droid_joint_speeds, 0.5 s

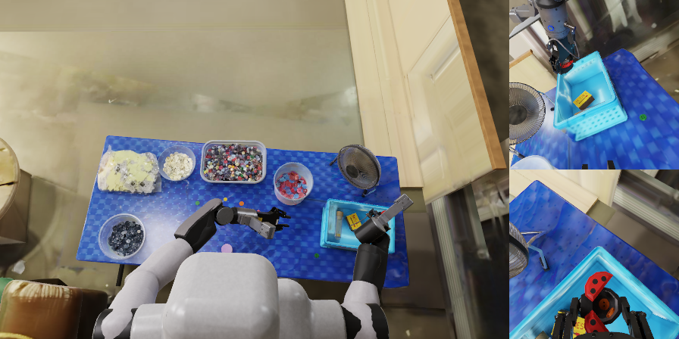R joints -14 14 19 -88 53 34 -45, 322 -508 140, 31 -45 -84, -82 -57 0, 52. L joints -20 9 56 -56 22 -26 -36, 316 -154 161, 0 -86 -50, -86 25 -44, 24. Camera 58 -22 1419, 34 -2 -94, -2 -100 1

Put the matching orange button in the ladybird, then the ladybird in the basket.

[0.13, 0.02, -0.14, 0.51, -0.13, -0.32, 0.27, 0.85, 0.00, 0.00, 0.00, 0.00, 0.00, 0.00, 0.00, 0.66]
